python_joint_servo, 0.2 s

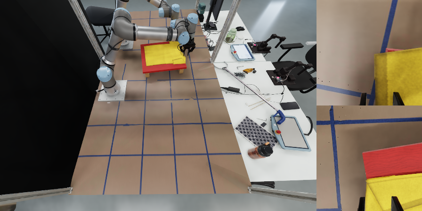R joints 99 -57 66 -100 -88 -259, 695 -128 209, 0 0 -100, -100 4 0, 33. L joints -90 -113 -97 -61 90 -12, 604 246 115, 0 0 -100, 22 -98 0, 33. Camera 468 -1109 985, -3 50 -87, 100 0 -3
right.servo_j([1.720, -0.997, 1.160, -1.751, -1.545, -4.521])
right.gripper.move(0.033)
left.servo_j([-1.564, -1.967, -1.696, -1.060, 1.570, -0.217])
left.gripper.move(0.033)

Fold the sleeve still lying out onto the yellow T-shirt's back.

left.servo_j([-1.564, -1.962, -1.690, -1.072, 1.569, -0.217])
